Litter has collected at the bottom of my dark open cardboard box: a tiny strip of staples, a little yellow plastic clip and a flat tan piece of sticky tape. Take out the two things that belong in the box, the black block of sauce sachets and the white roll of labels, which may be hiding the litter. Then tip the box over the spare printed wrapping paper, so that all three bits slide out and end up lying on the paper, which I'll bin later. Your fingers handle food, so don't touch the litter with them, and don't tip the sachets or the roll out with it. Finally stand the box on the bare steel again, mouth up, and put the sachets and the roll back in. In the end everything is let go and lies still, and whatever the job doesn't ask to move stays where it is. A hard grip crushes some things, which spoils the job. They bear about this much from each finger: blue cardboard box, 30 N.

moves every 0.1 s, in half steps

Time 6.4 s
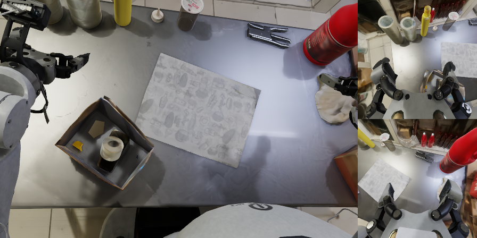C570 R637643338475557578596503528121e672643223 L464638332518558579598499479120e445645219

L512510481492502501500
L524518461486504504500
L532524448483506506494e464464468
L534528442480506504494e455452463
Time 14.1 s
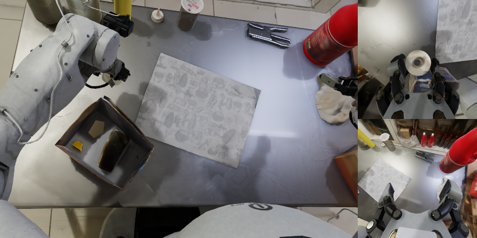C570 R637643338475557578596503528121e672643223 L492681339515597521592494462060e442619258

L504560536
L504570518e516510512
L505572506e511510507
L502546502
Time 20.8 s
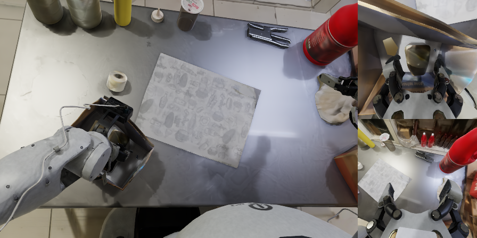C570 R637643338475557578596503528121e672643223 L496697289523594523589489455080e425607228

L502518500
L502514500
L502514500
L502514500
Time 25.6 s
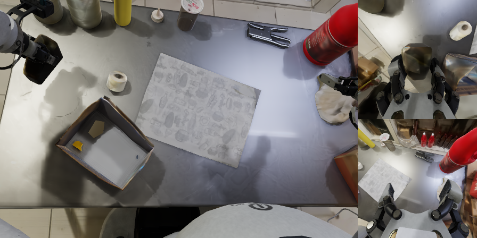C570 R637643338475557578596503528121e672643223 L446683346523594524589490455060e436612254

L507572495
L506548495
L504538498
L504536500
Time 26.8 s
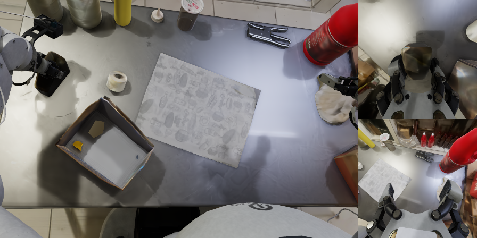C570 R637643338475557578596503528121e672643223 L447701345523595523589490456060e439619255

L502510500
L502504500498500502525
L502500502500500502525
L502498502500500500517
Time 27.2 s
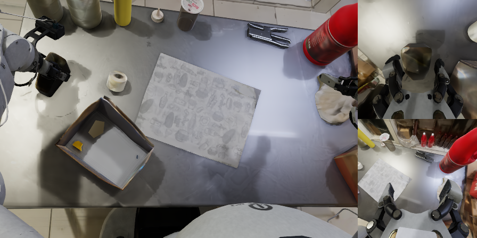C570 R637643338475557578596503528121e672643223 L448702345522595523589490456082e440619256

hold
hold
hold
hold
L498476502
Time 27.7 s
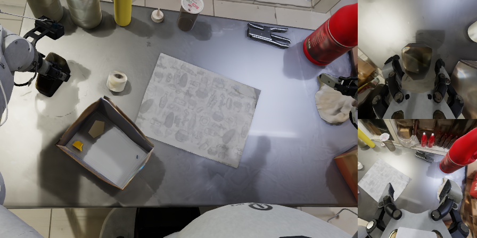C570 R637643338475557578596503528121e672643223 L448702344522595523589490456083e439619255

L496452502
L491418507506500499494
L491400507510502499494
L512408483522506495487
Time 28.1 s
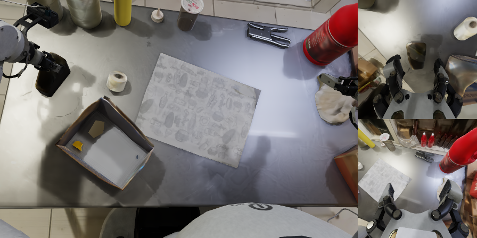C570 R637643338475557578596503528121e672643223 L447686345524593528588491454077e435613250

L533426458531508492490
L543460437525508493487
L547478436520506496491
L547484438516506496494
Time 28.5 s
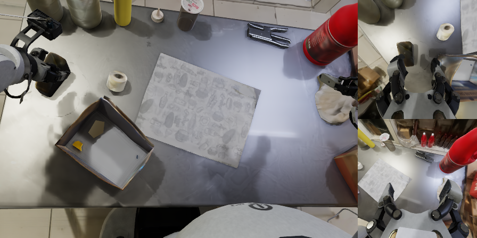C570 R637643338475557578596503528121e672643223 L456677335529585543586496449062e425605233

L527492459508504497500
L528494461508504497492
L537492451514504496494
L545494436516506496495
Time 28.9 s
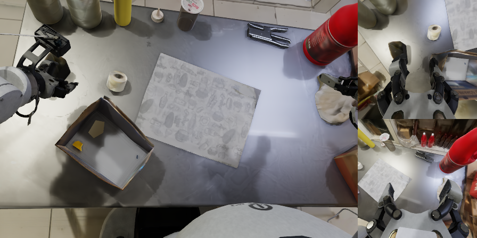C570 R637643338475557578596503528121e672643223 L463674327533580550585498447055e423598224

L527502457508504499500
L527502459508504499494
L532498460514502496492
L533502452512504497494
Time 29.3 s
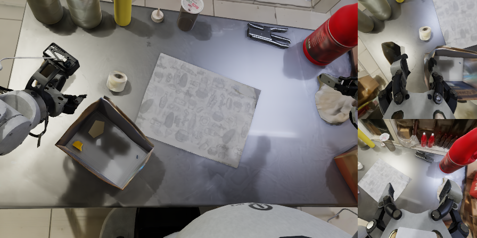C570 R637643338475557578596503528121e672643223 L469673319536574556583502445047e423591217

L525504459508504497500
L519502470506502499500
L515502476508502499500
L514502480512504497500
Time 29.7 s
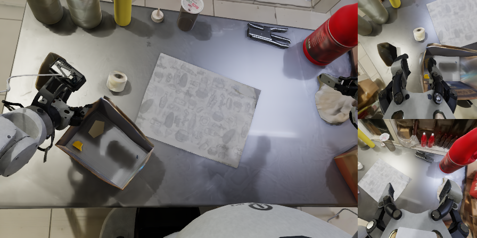C570 R637643338475557578596503528121e672643223 L473673314538570561582504443046e423587214

L510504483510502497500
L506504485506502497500
L507502487506502497500
L507502487508502499500
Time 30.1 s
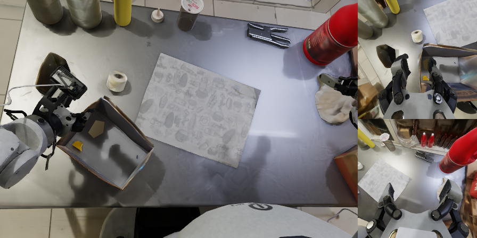C570 R637643338475557578596503528121e672643223 L475673312541565564581506442046e423585213

L508504485508502499500
L507504487
L501504492
hold
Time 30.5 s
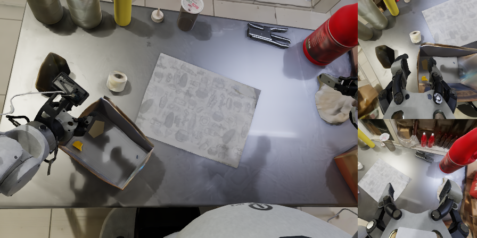C570 R637643338475557578596503528121e672643223 L476673310542563565581507442046e423585212

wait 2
L496522498
L494540499502500500500
L496534498
L498530498
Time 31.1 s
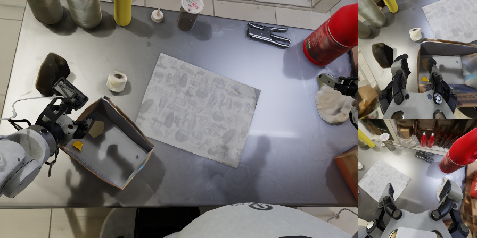C570 R637643338475557578596503528121e672643223 L475679310542562566581508442046e423587214

L498530502
L500532500
L498526500
L498520500
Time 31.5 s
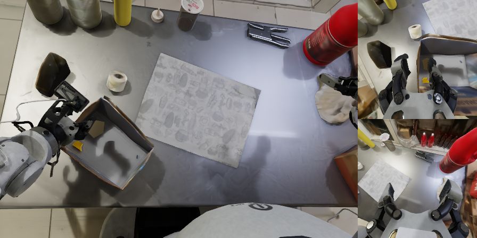C570 R637643338475557578596503528121e672643223 L475684310542562566581508442046e423591216

L498516500
L500514500
L500514500
L500516500
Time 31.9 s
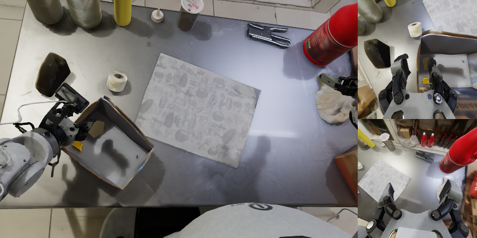C570 R637643338475557578596503528121e672643223 L475687310542562566581508442046e422592217

L500512502
L500506500500500500494
L498504500500500500494
L498504500500500500487
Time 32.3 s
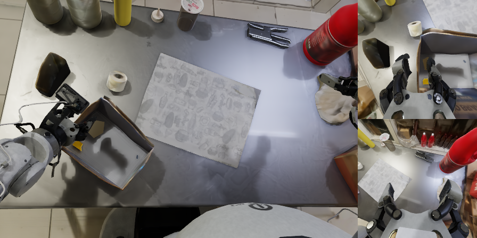C570 R637643338475557578596503528121e672643223 L475688311542562566581508442039e422593217

L500502500500500500487
L502500500500500500487
L502500500500500500487
L502502500500500500487
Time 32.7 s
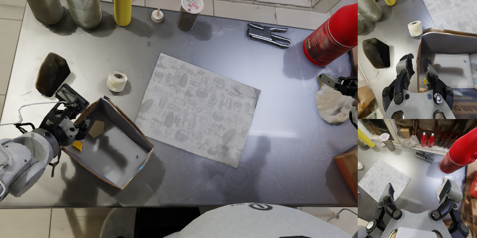C570 R637643338475557578596503528121e672643223 L475688311542562566581508442021e422593217

L500502500500500500487
L500500500500500500489
L500500500500500500492
L500500500500500500493
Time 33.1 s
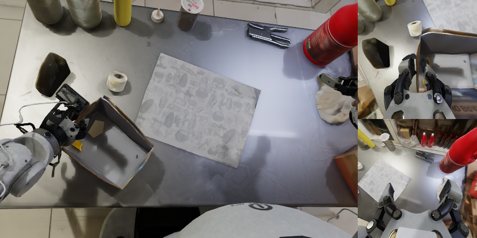C570 R637643338475557578596503528121e672643223 L475688311542562566581508442012e422593217

L500500500500500500495
L500474500500502500495
L502450500502504502504
L505426506513514507500
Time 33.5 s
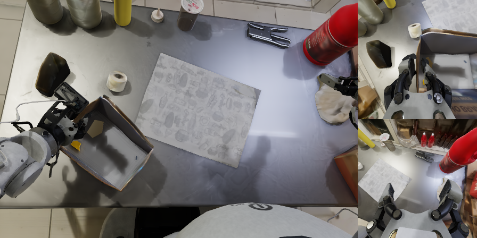C570 R637643338475557578596503528121e672643223 L475682310543562565579509439012e423590215

L513420505519526510500
L517424504523530509500
L519432504523530509500
L522440501523528509500
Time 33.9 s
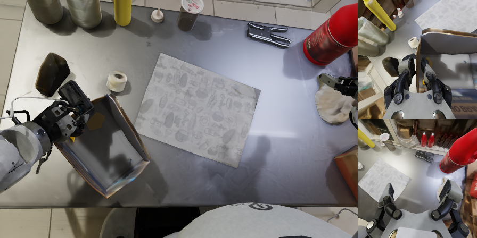C570 R637643338475557578596503528121e672643223 L479669310552556564564525427012e423584212

L525440503525528507500
L532442502527530505500
L532444502527528505500
L536448500527528505500
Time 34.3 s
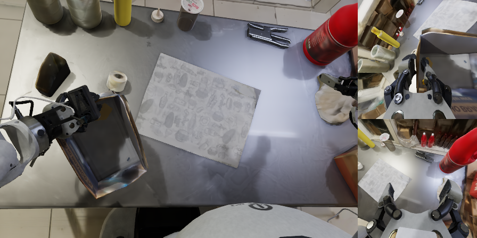C570 R637643338475557578596503528121e672643223 L485658310563547562546541421012e424582210

L540448499527528505500
L544450501527528505500
L548452500527528505500
L552454500529526503500
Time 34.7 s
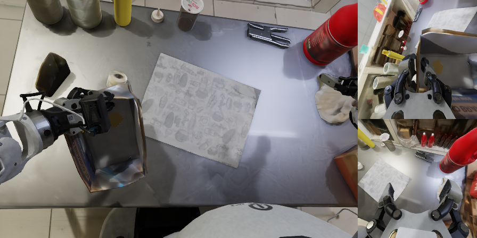C570 R637643338475557578596503528121e672643223 L494650310573539556528558423012e423583211

L554456500530526503500
L558460499530526501500
L560462499530526501500
L562468497530526499500
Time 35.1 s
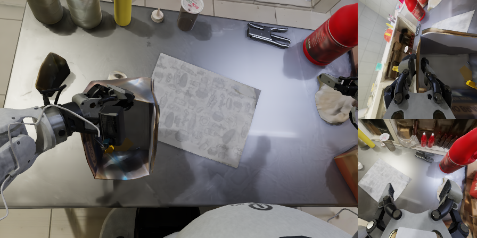C570 R637643338475557578596503528121e672643223 L505643309583529548513573433012e423588214

L564472499530524499500
L564478499530524499500
L566480498532524496500
L566486498534522494500
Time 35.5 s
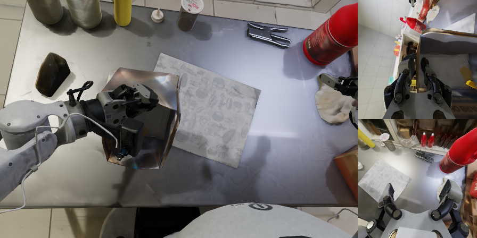C570 R637643338475557578596503528121e672643223 L518639308590519539504586450012e423596221

L568492498532522494500
L570500496532520494500
L570504496533520492500
L568512496531520492500e527584539
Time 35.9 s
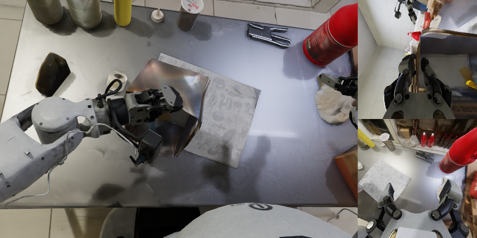C570 R637643338475557578596503528121e672643223 L533640307596508527501596472012e426609230

L566518496531518490500e533586539
L564518499533516486500
L564522499533516488500
L560522499531514488500
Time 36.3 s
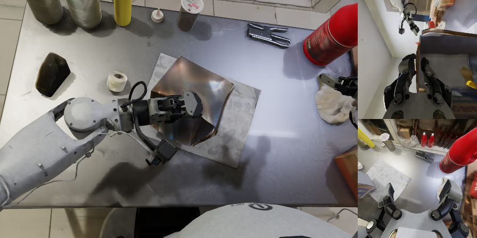C570 R637643338475557578596503528121e672643223 L546644306599495516506600495012e433624238

L558518497533512486500
L554516498533512486500
L550516498533510486500
L542516501535508486500
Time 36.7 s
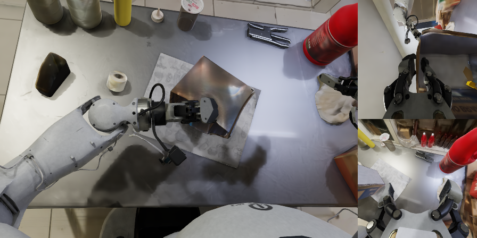C570 R637643338475557578596503528121e672643223 L556647306598483505516597519012e443635245

L536516500534506484500
L528520501532504484500
L522526501533500486500
L512528503531498486500e550544496
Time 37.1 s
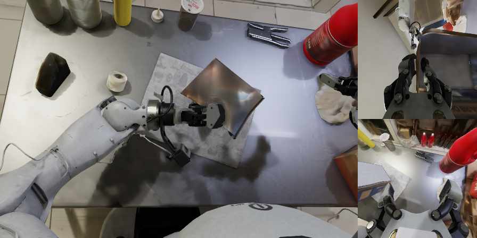C570 R637643338475557578596503528121e672643223 L562652305596473497526587542012e453643248

L505522506527496487500e547544487
L499518508521494490500
L499514506515494492500
L498512504513494494500
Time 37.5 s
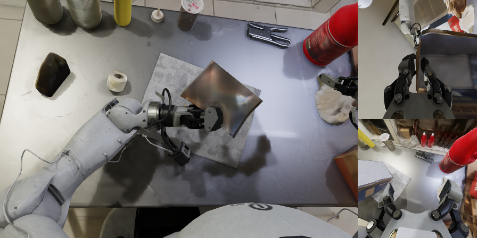C570 R637643338475557578596503528121e672643223 L562656305595468494530578555012e461650246

L498510504513494494500e553550456
L499508506511492493500
L497506508511490491500
L495502509507492493500
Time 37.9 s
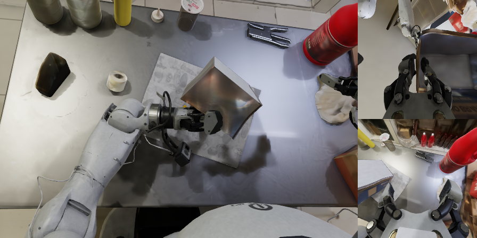C570 R637643338475557578596503528121e672643223 L563658304594466494530572562012e473659237

L493496511501492494500
L495496507
hold
hold
